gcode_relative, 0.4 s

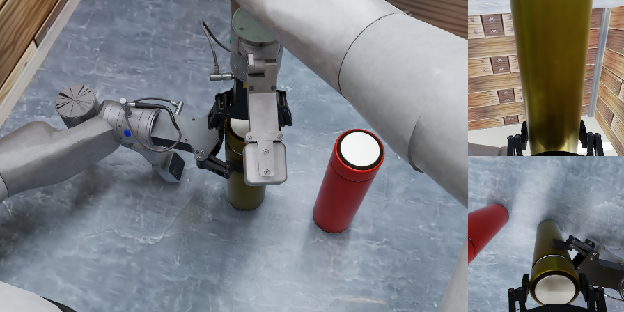R 465 -27 224, 1 2 -100, -34 94 1, 68. L 468 -22 167, 3 -100 9, 100 3 1, 65. Camera 85 -114 865, 46 13 -88, 28 -96 1

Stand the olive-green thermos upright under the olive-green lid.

T1 G91 G1 X-0.1 Y0.0 Z-5.9 A0.0 B0.0 C0.0 S26.9
T2 G91 G1 X-0.2 Y0.4 Z0.0 A-0.1 B0.1 C0.1 S24.0
